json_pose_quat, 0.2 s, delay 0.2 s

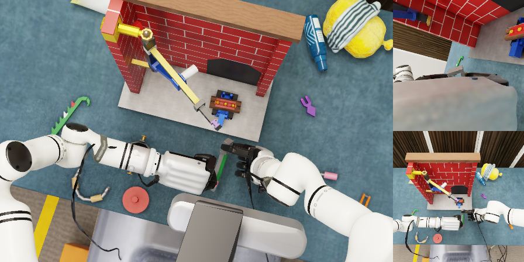R 387 -44 152, 30 92 -26, 25 -34 -91, 25, tips -13 77 128, -11 125 134, -17 90 80, -35 89 75, -54 94 72. L 330 -8 144, 29 -33 -90, -36 -91 22, 30, tips 20 70 130, 23 121 135, 24 86 78, 40 87 71, 58 93 65. Camera 195 -17 1360, 17 4 -98, 21 -98 0
{"right": {"position": [0.387, -0.044, 0.152], "rotation": [0.575, -0.793, -0.013, -0.202], "gripper": 0.025, "thumb": [-0.013, 0.077, 0.128], "index": [-0.011, 0.125, 0.134], "middle": [-0.017, 0.090, 0.080], "ring": [-0.035, 0.089, 0.075], "little": [-0.054, 0.094, 0.072]}, "left": {"position": [0.330, -0.008, 0.144], "rotation": [0.141, 0.962, -0.161, 0.172], "gripper": 0.030, "thumb": [0.020, 0.070, 0.130], "index": [0.023, 0.121, 0.135], "middle": [0.024, 0.086, 0.078], "ring": [0.040, 0.087, 0.071], "little": [0.058, 0.093, 0.065]}}

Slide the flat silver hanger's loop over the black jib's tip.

{"right": {"position": [0.393, -0.029, 0.152], "rotation": [0.590, -0.780, 0.028, -0.207], "gripper": 0.000}, "left": {"position": [0.330, -0.007, 0.144], "rotation": [0.141, 0.962, -0.162, 0.172], "gripper": 0.036}}
